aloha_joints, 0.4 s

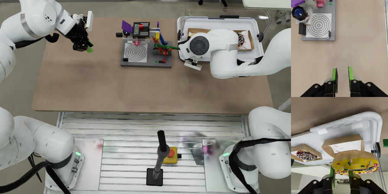R joints -89 24 119 -142 -82 129 -72, 514 -238 132, 63 -24 -74, 34 94 -1, 30. L joints -17 -28 13 -139 -22 116 92, 412 286 216, -1 -42 -91, -100 -5 4, 26. Camera -208 25 1051, 42 1 -91, 2 -100 0
[-0.293, -0.495, 0.225, -2.431, -0.386, 2.022, 1.612, 0.30, -1.545, 0.425, 2.082, -2.485, -1.436, 2.244, -1.257, 0.35]

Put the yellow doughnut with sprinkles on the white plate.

[-0.268, -0.509, 0.250, -2.424, -0.366, 1.982, 1.601, 0.30, -1.581, 0.539, 2.295, -2.495, -1.323, 2.025, -1.265, 0.00]
